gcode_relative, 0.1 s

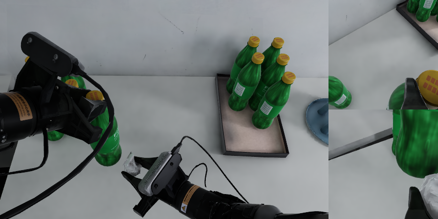R 229 23 161, 55 77 -31, 81 -58 0, 32. L 263 79 357, 60 -48 -64, -63 -77 0, 27. Camera 2 -8 721, 56 -6 -83, -4 -100 5

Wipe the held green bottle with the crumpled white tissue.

T1 G91 G1 X2.9 Y-17.3 Z-19.4 A-5.5 B4.7 C-2.5 S26.8
T2 G91 G1 X17.8 Y-3.7 Z-9.3 A-0.2 B0.1 C1.3 S0.0
